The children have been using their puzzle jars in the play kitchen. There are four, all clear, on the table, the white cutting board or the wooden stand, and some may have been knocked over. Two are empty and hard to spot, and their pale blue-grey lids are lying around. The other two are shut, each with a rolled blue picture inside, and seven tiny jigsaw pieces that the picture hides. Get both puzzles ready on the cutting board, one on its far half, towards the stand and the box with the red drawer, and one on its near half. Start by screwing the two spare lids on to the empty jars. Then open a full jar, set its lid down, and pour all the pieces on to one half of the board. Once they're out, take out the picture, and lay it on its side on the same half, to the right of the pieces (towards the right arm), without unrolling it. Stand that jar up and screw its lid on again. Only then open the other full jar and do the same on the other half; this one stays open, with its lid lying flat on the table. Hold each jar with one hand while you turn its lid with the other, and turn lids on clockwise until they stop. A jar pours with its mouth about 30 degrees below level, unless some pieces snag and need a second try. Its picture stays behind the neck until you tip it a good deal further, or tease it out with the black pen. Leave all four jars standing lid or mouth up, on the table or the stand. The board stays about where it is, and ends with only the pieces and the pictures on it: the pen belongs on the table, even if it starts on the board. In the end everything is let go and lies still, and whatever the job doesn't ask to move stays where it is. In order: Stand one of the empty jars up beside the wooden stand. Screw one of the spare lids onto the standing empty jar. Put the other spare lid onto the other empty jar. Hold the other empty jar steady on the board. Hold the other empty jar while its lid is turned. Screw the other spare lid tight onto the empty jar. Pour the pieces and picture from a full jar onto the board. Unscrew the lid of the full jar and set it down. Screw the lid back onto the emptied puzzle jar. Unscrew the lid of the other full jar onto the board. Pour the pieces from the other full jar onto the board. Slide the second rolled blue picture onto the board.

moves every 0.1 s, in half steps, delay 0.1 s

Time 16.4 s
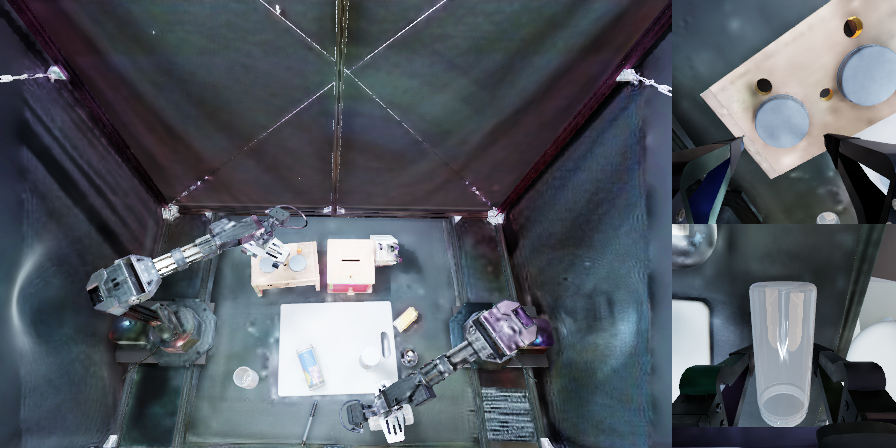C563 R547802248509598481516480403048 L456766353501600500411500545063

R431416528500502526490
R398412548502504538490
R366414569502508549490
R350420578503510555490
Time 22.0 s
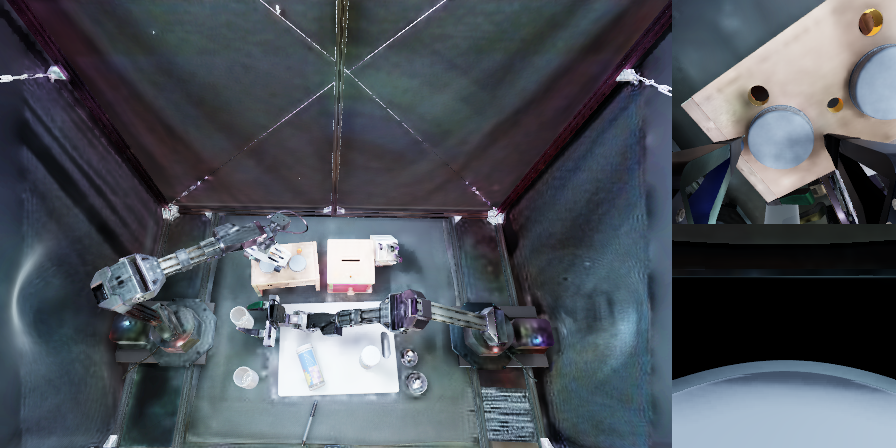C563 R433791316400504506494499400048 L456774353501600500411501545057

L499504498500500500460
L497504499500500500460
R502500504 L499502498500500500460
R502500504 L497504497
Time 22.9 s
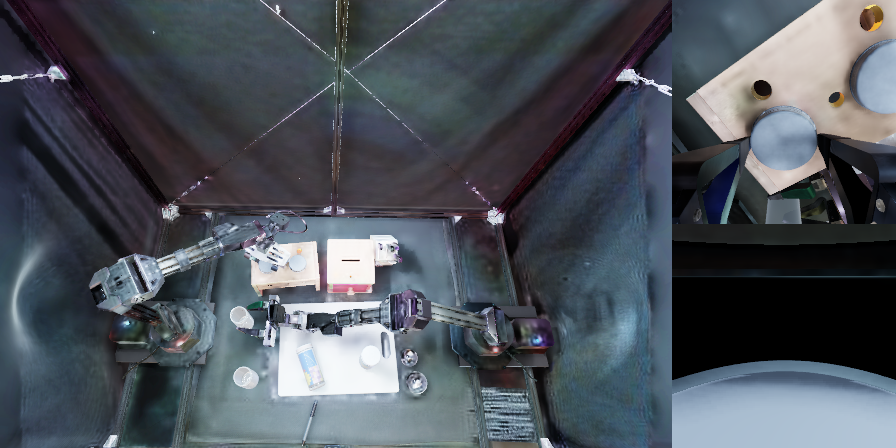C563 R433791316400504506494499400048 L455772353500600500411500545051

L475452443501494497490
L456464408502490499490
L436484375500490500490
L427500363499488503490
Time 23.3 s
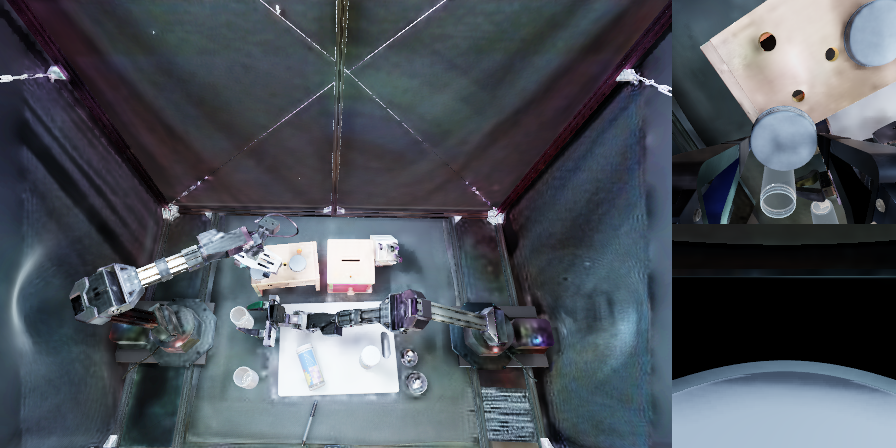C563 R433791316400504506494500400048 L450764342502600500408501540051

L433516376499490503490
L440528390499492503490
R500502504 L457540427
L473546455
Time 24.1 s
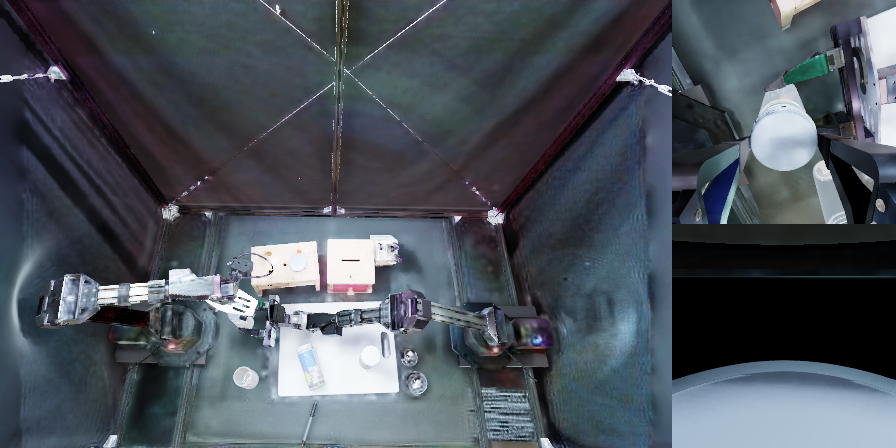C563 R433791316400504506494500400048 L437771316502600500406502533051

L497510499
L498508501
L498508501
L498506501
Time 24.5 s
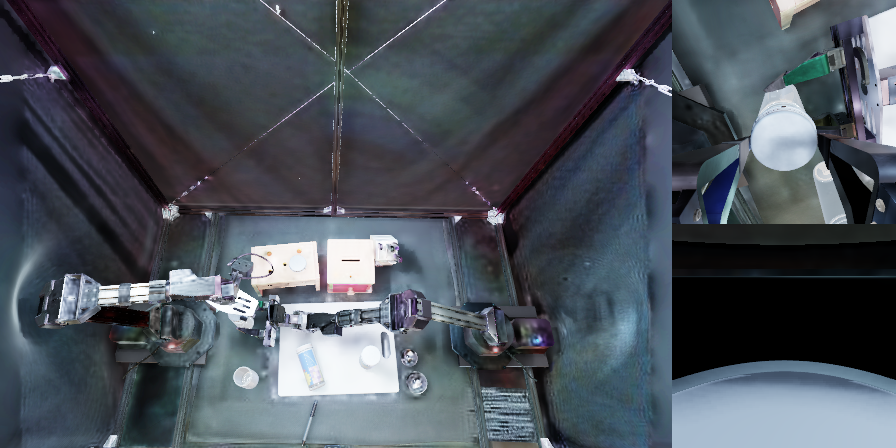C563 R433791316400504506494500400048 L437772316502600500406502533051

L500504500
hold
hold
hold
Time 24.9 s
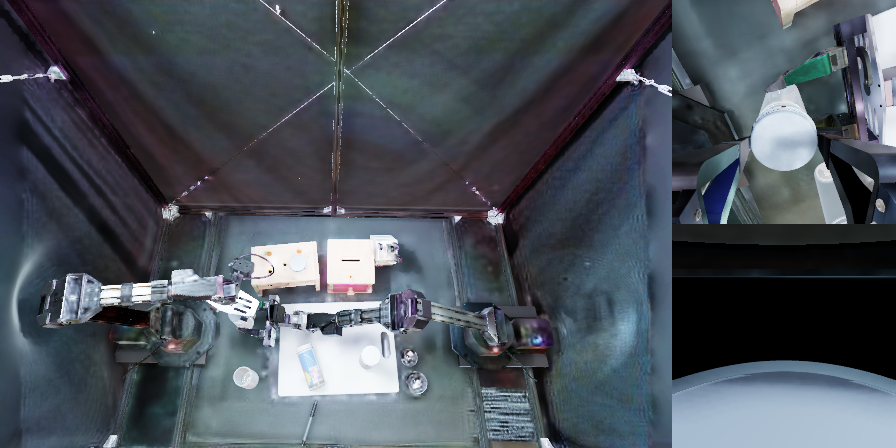C563 R433791316400504506494500400048 L437773316501600499406501533051

hold
hold
R501502502499500498507
hold
hold
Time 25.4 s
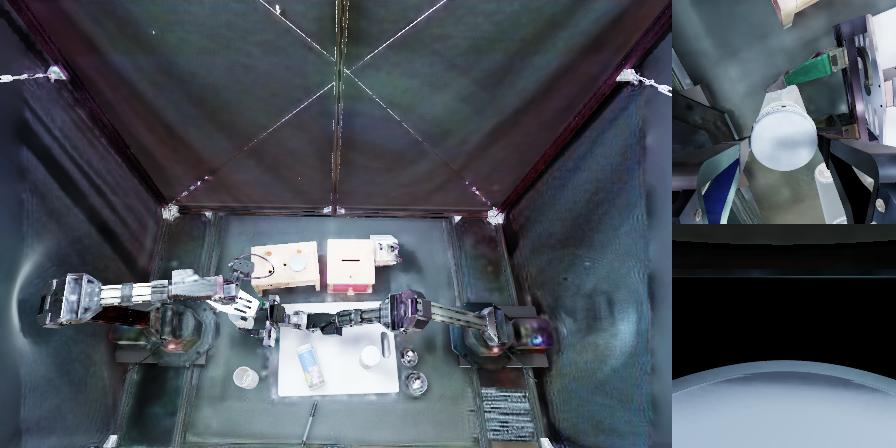C563 R433791316400504506494500400048 L437773316501600500406501533051

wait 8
L497504497
L492508497
L492518497
L494526496499498503490
L496528495
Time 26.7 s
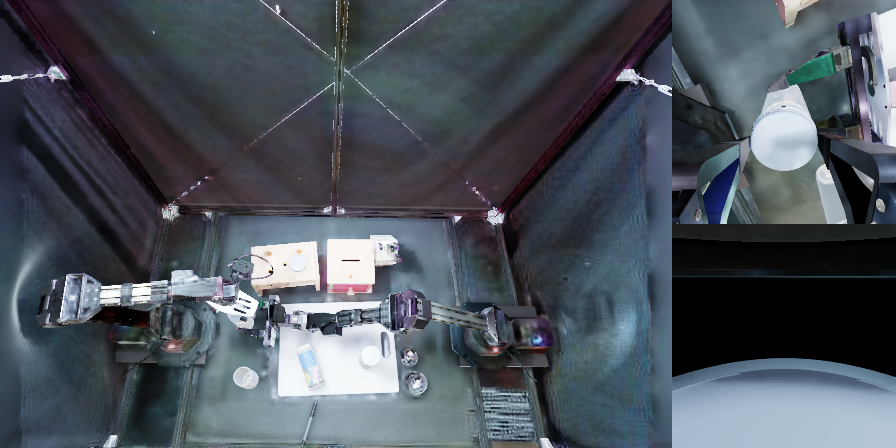C563 R433791316400504506494500400048 L436774316501600500405501533051

L495528498
L495526498
L495524498
L497514499
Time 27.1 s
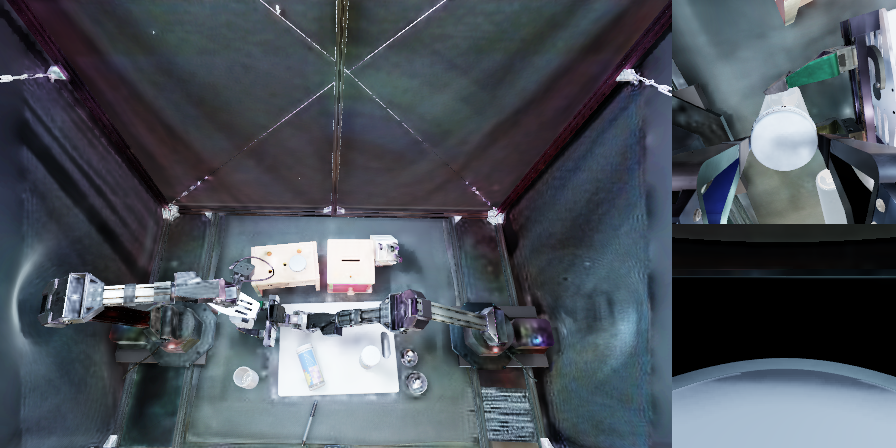C563 R433791316400504506494500400048 L436777316501600499405501532051

L499510498500502500490
L499510498
L497510499
L499510498
L499510498
L497510499
L497512499
L497510499
L499510498
L499510498
L497510499
L497510499
L497510499
L497510499
L497510499
L497510497
L497510497
L499510498
L499510498
L497510499
L497510499
L499510498500514500490
L499510498500528500490
L499512498499550503490
L500512500498564501490
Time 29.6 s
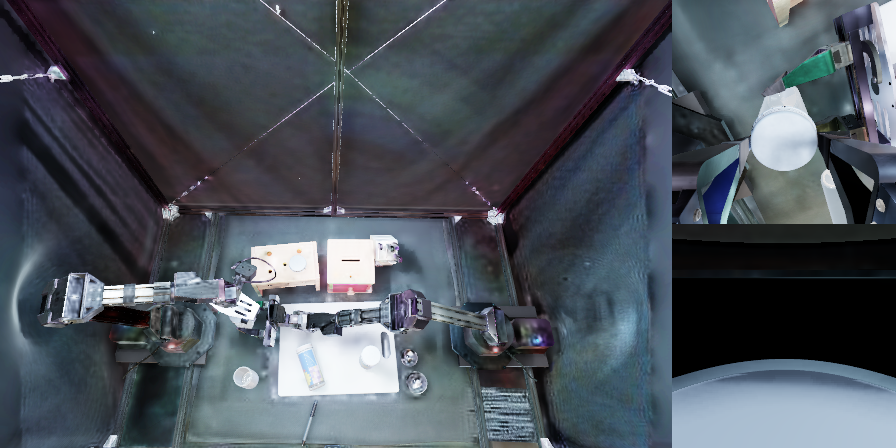C563 R433791316400504506494500400048 L436777316501600500409501542051

L499510498498570501490
L499508498498568501490
L499506498500568500490
L499504498500568500490
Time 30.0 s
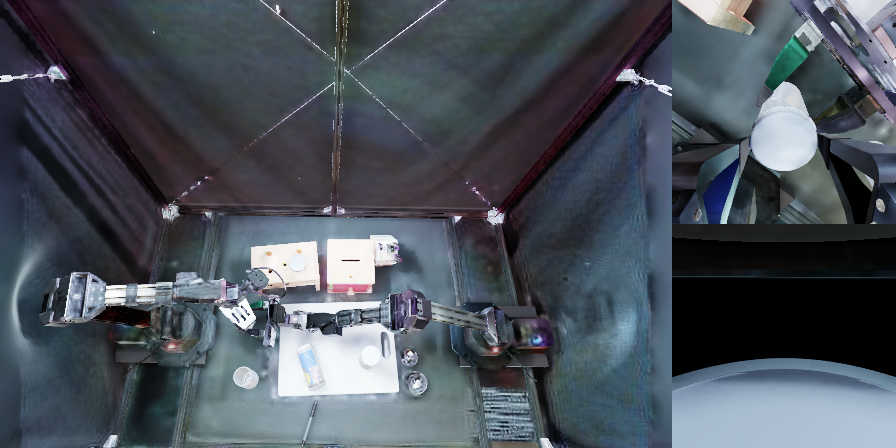C563 R433791316400504506494500400048 L436778316500600499435501576051

L499502498500568500490
L499504498498568501490
L497504499498570501490
L499504498497568499490
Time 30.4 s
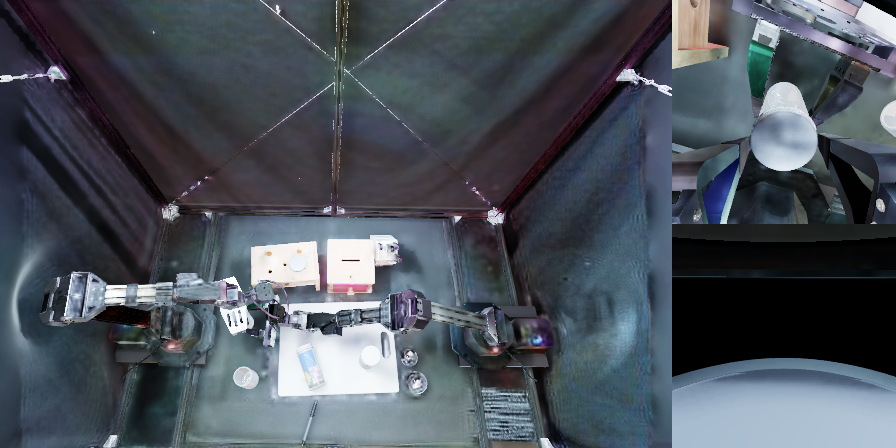C563 R433791316400504506494500400048 L436778316500600500474500597051

L498504496500568500490
L498504496500568500490
L498504496499570498490
L497504497497570499490
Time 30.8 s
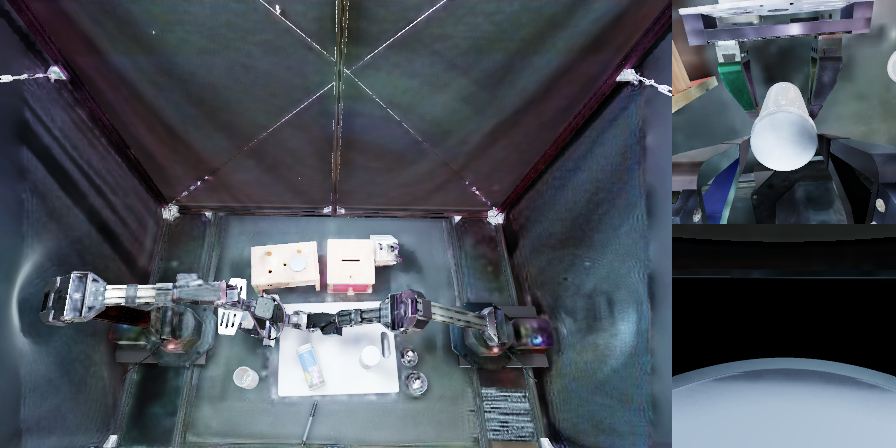C563 R433791316400504506494500400048 L436778316500600500517500598051

L497504497498568501490
L498502496498568501490
L498502496498568501490
L498502496499568498490
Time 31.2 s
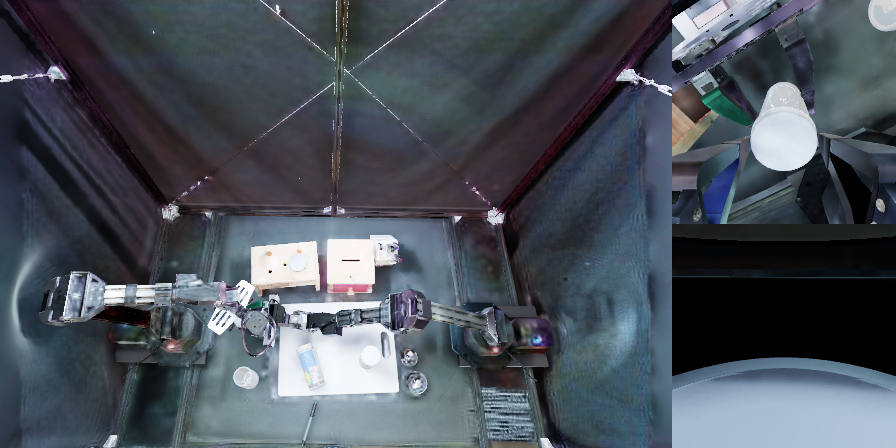C563 R433791316400504506494500400048 L436778316500600500558500582051

L498502496499576498490
L496502495500584500490
L496502495498602501490
R499492498 L493504494498614501490
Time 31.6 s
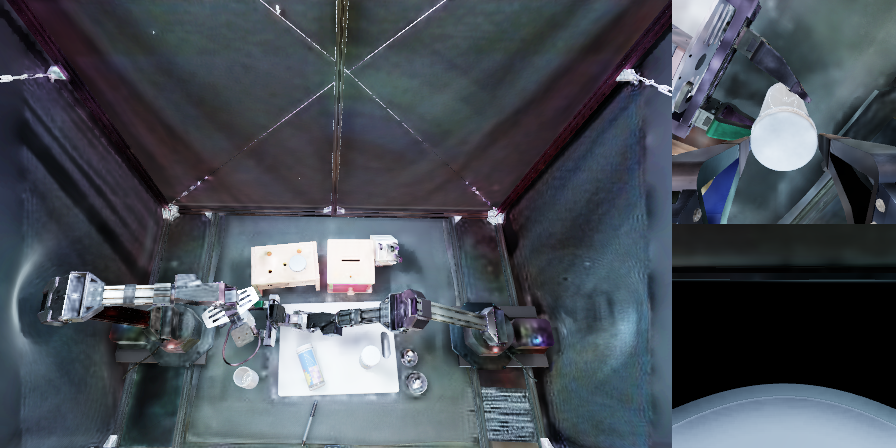C563 R433792316400506506494500400048 L437778316501600500590499544051

R498488496 L493504494499618503490
R499488498 L495502493498618501490
R497484497 L493504492497618503490
R496482495 L491504493497618503490
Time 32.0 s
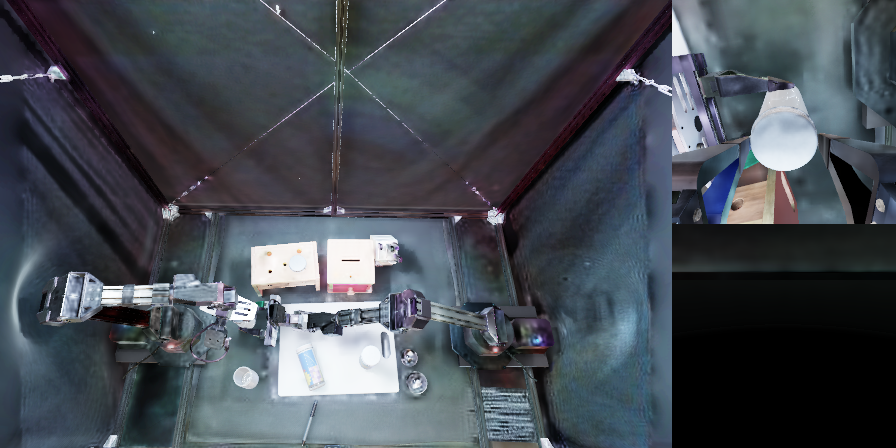C563 R434794316400507506494500400048 L437778316502600501596499471051

R497484499 L491504493497602503490
R497486499 L491506493497588503490
R497482499 L491506495497558503490
R497486499 L492506497497538503490
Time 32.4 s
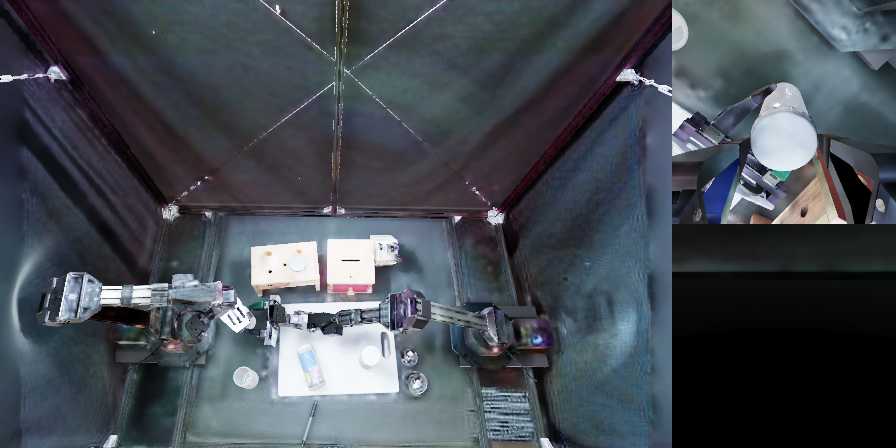C563 R433794316400507506494500400048 L437778316502600501562499421051

R498488501 L491506495497518503490
R498488501 L491508495498508505490
R498490501 L491506493
R497488499 L491506493
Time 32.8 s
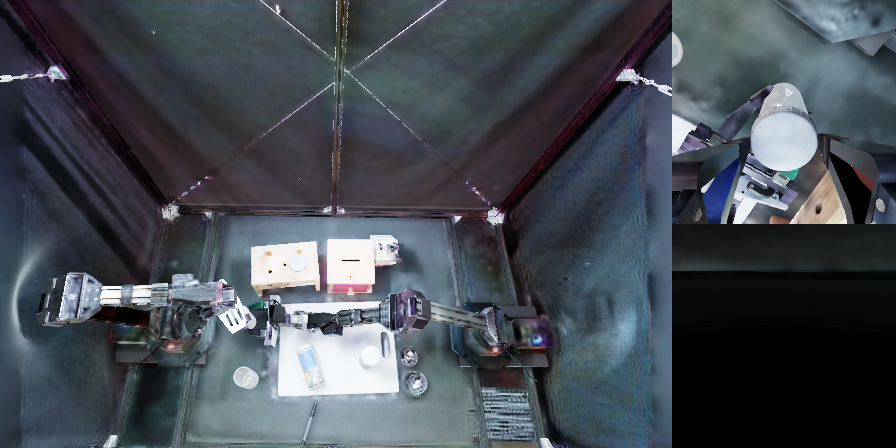C563 R433794316400507506494500400048 L437778316502600501553499415051

R497488499 L491506495
R497488499 L491506495
R497490499 L491506495
R498490501 L492506497
R499490503 L492506497
R498490501 L495504498
R499490503 L495504498
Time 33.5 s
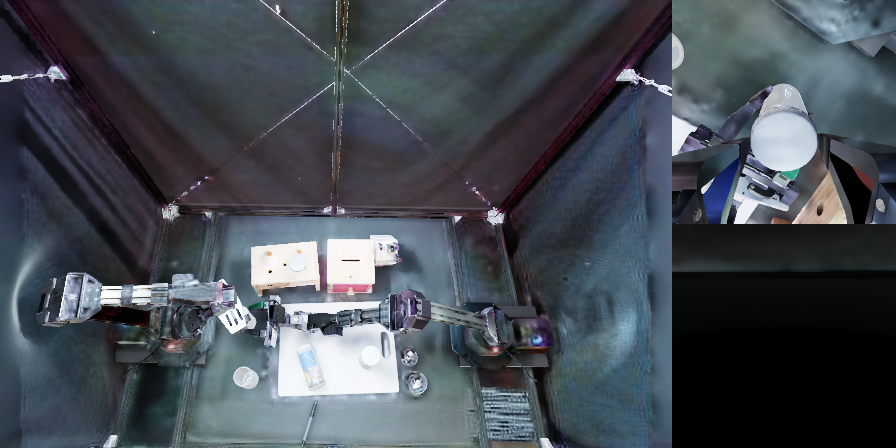C563 R433794316400507506494500400048 L437778316502600500552499415051

R499492503 L495504498
R498490501 L495504498
R499492503 L496504500
R499494503 L496504500
R499494503 L496504500
R499492503 L497504499
R499490503 L496504500
R499494503
R499494503 L496504500
R498494501 L496504500
R498494501 L496504500
R498492501
R499494503 L497504499
R499494503501502502490
R498494501 L496504500
R500496500 L497504499
R499494498 L496504500
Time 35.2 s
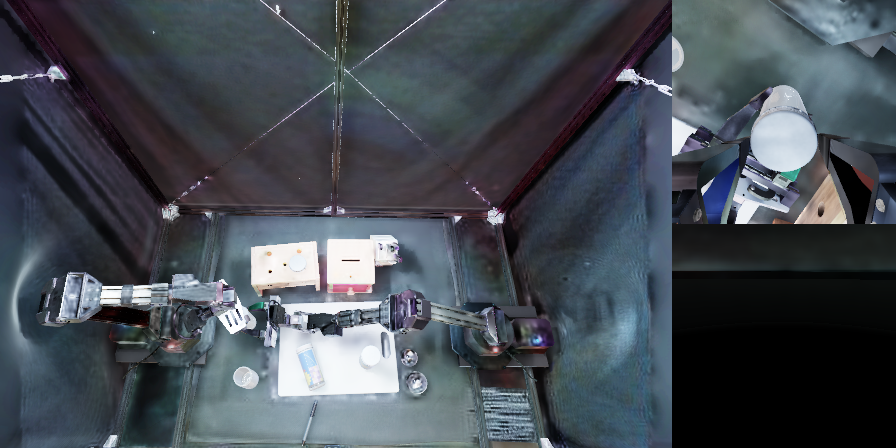C563 R433794316400507506494500400047 L437778316501600500551499414051

R500496500
R500496500 L498494501500498500490
R500496500 L503484501501498497490
R500496500 L500484500500498500490
L497490499
L498494501
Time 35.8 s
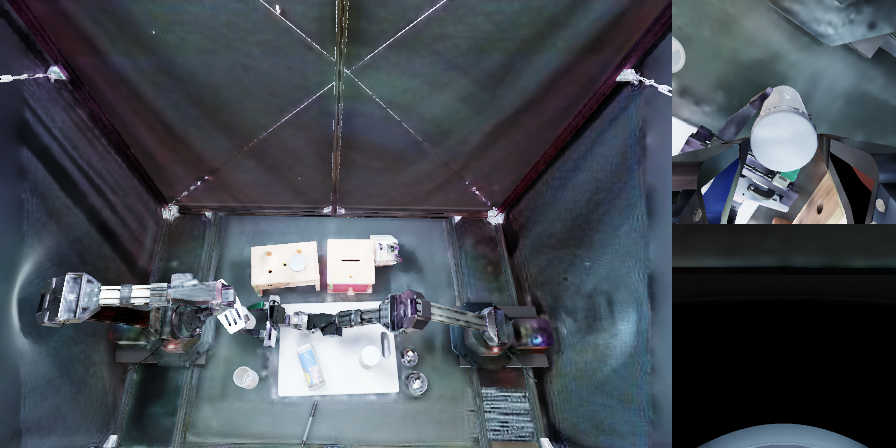C563 R433793316400505506494500400047 L436777316501600500551500414051

R502506499 L500494500
R502506499
R502508499
R501506502
R502506499
R502506499
R501506502
R502506499
R503510503
R502506499
R502506499
R502506499
R502506499
R502506504
R500506500
R502506499 L498510501499498503490
R502506504 L496522500
R501504502499500498517 L498518501
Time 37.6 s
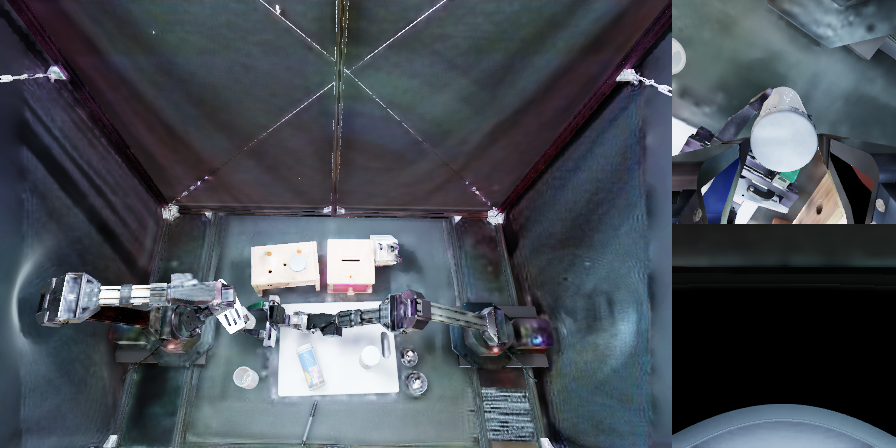C563 R433793316400506506494500400047 L436777316501600500551500414051

R500502500500500500517 L499512503
R500498500500500500511 L503504501
R503516492 L505502502501498497490
R516498491 L505500502
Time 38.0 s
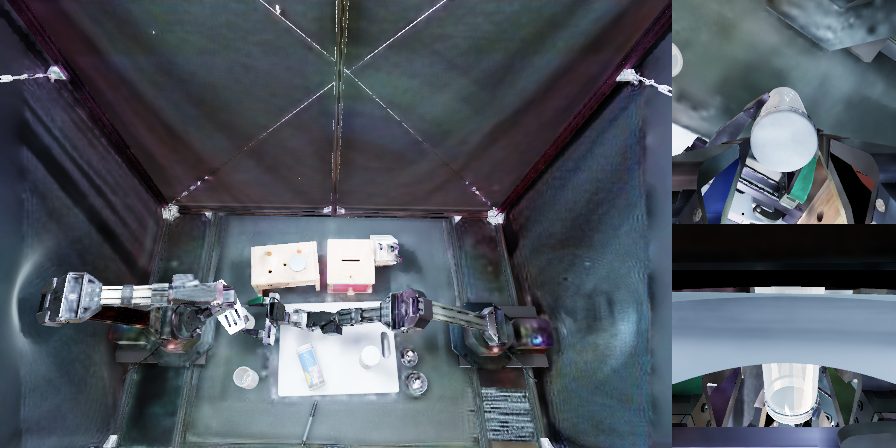C563 R433789317400503507493500400062 L436778315500600500551500414051

R530484488 L505502502
R558490488 L505500502
R579508487 L507500501
R569528489500498494500 L505500502
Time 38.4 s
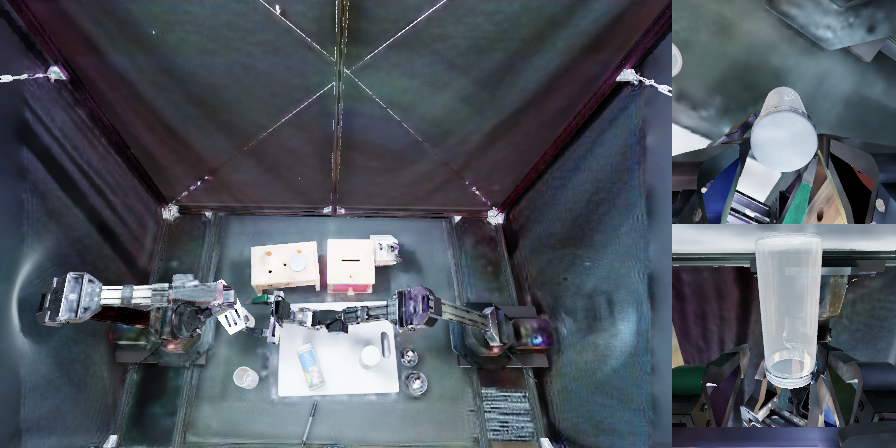C563 R439782317400502507493500400063 L436778315500600500551500414051

R553542487501498493500 L505502502
R529546486501496491500 L507500501
R516544485501496491500 L507500501
R509540485501498491500 L505502502
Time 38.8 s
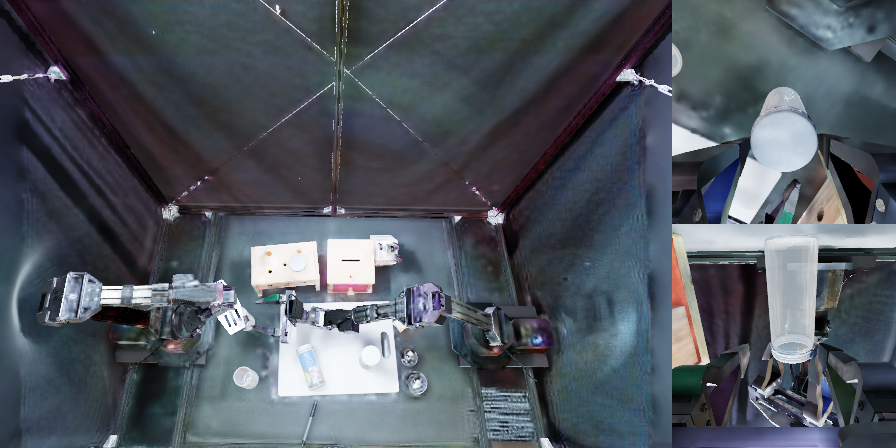C563 R446781317400502507493499400063 L436778315500600500551500414051

R507538486501498493500 L507500501
R507538484501496491500 L504502500
R506540483503496490500 L505502502
R505536485501498493500 L505502502
